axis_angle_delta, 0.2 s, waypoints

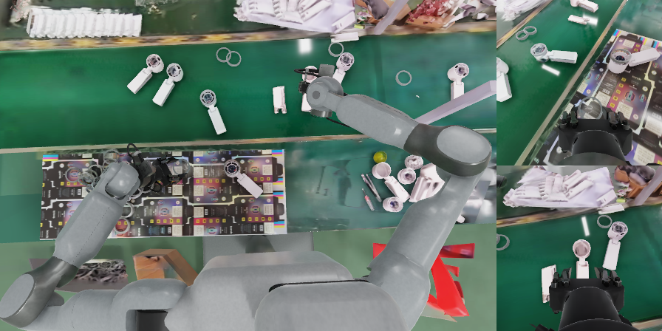R 614 -207 97, 41 -7 -91, -16 -99 0, 59. L 354 273 57, 24 -44 -86, -88 -47 0, 57. Camera 199 36 1237, 13 0 -99, -5 -100 0

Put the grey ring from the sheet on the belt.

right position: 0.0 0.0 0.0; rotation: 0.50 -0.82 0.28 0.1; gripper: 6.0
left position: 1.2 0.1 0.0; rotation: -0.01 0.12 -0.99 0.4; gripper: 5.0
